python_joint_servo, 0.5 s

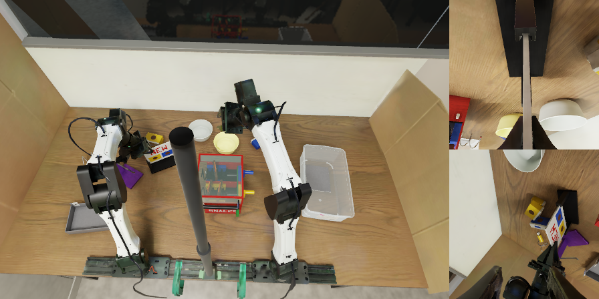R joints 21 116 135 -69 -22 105, 442 -13 323, 40 56 -72, -85 -7 -52, 34. L joints 13 116 101 -67 27 -103, 426 275 133, 21 -41 -89, 90 44 1, 4. Camera -112 -36 1008, 54 0 -84, 3 -100 2
right.servo_j([0.370, 2.019, 2.352, -1.210, -0.392, 1.828])
right.gripper.move(0.034)
left.servo_j([0.230, 2.027, 1.758, -1.165, 0.479, -1.803])
left.gripper.move(0.004)

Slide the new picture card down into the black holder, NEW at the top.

right.gripper.move(0.035)
left.servo_j([0.196, 2.057, 1.723, -1.108, 0.429, -1.823])
left.gripper.move(0.000)
